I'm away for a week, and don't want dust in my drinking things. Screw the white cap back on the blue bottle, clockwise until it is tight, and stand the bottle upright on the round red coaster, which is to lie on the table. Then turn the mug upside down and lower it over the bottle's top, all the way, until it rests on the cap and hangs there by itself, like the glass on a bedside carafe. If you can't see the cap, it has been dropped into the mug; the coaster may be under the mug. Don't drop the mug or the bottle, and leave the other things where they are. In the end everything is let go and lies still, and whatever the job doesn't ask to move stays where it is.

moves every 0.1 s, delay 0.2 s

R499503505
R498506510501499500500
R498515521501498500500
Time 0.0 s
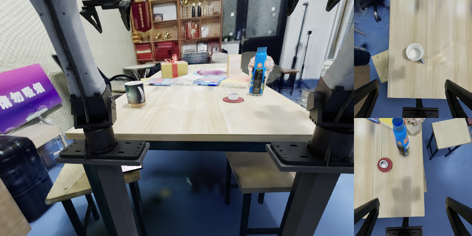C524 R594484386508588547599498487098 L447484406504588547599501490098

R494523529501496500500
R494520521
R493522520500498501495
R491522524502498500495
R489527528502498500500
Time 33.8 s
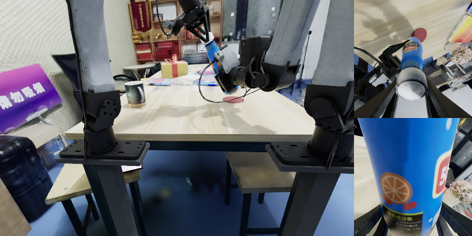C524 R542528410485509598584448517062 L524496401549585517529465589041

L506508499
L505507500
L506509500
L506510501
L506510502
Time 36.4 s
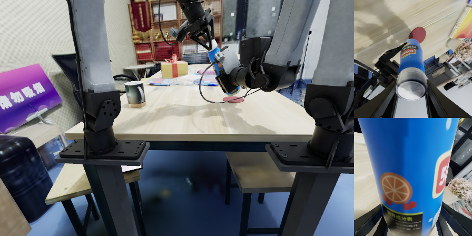C524 R544529409488511599583447516062 L528502403550585518542458581041

R497497500 L500500500535558514490
L500500501534555513490
L500501502533554513490
L500500502533553513490
L500500502533553513490
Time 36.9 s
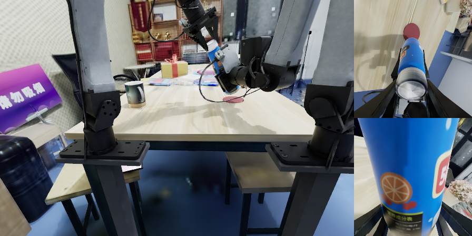C524 R543528410486509599584448517062 L529502402550585518584448516041

L501501502533553512490
L502501502533553512490
L502501502533553512490
L502500502533553512490
L503501502533554512490
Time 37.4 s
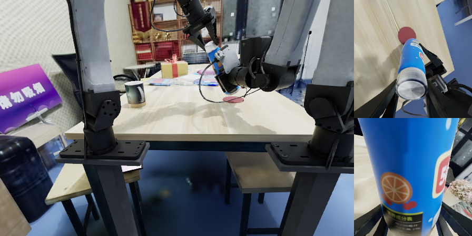C524 R543528409486510599584448517062 L529502402549585519578467447041

L503501502533554512490
L502499501534555513490
R498499500 L502500502535556513490
R494501500499497500490 L500500500500500500490
R493502499499496500490 L500500500500500500490
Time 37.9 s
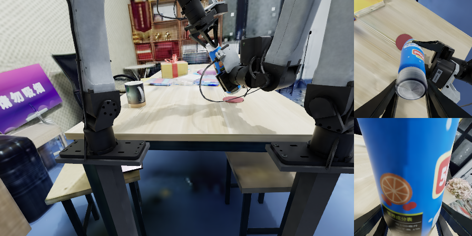C524 R545527410490509599584448514062 L530502402551584519540497408041

R493502499500496499490 L500500500497496499460
R497499500 L501498500500500499460
R497499500 L501498500500500499460
R497499500 L501498501500500499522
R497499500 L501498501500500499522
R497499500 L497493500500499499520
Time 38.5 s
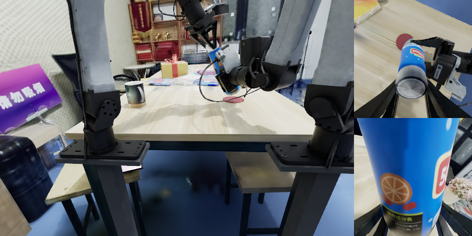C524 R544528409487510599585450516062 L529502402549585519534501406041

R511504502499506499490 L492488499
R517504504498509500490 L484483502500497499500
R517504504498510500490 L478478504501494498500
R518504505498510502490 L468476513503489497505
R518503507498511503490 L461476518504485496505
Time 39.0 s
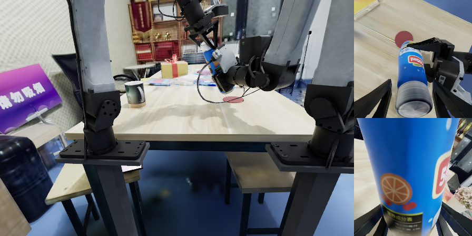C524 R538527409478509597582448523062 L528503402547586518535500406061

R516503506498509504490 L467479514504487496500
R520507507496511506490 L461489518504484498500
R523509509495513509490 L455498525505480499500
R525509510495514511490 L450500527505478501500
R531507514495518516490 L441503530506475504508
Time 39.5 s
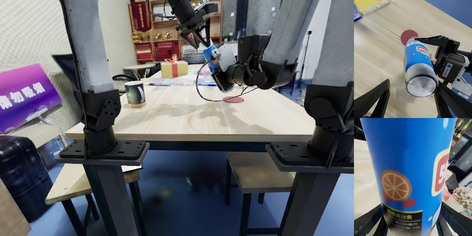C524 R538526410480509598582447522062 L522501404551584521544496410067

R535505517494521521490 L437507532506473505508
R529505516495519519490 L449506524505477503500
R524505515496516518490 L458505513503481500505
R524506515496516517490 L459503511503481498505
R523508514496515515490 L461502509503483498500
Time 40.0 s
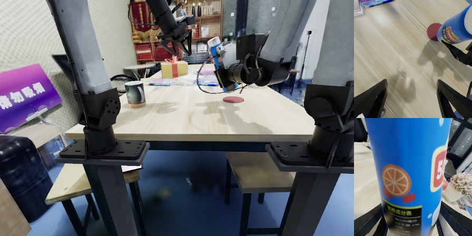C524 R545526415493511599592462511063 L503507415539584537567501426075

R523508513496516516490 L461503508503482498500
R524508514496516516490 L459505506503481498500
R523507513497515515490 L462504505503483498500
R524508512498516515490 L460505503503482498508
R523510511498516515490 L459506502504481498508
